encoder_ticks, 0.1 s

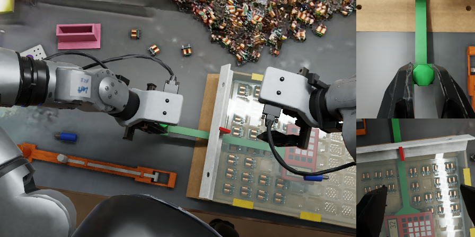R joints -83 -49 64 8 31 31 71, 299 -43 141, -12 48 -87, 98 20 -2, 79. L joints -102 84 -126 -30 -65 15 -12, 216 107 63, 16 -54 -83, -95 -30 2, 18. Camera 100 17 724, 20 11 -97, 47 -88 0
1101,1488,2773,2141,2396,2400,2851,79,882,3006,613,1712,1303,2214,1907,18

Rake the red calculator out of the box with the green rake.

1101,1488,2773,2141,2396,2400,2851,80,875,2979,625,1709,1291,2222,1922,0
